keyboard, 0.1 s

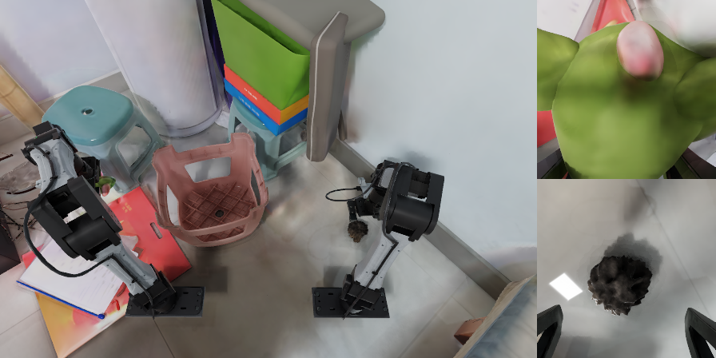R 352 926 427, -1 100 -3, 100 1 6, 97. L -502 753 445, -9 98 17, -19 -18 96, 57. Camera 1014, 1 85 53, 100 -2 0

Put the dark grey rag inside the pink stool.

R> x1 L> d23 r14 e3 j1 x40
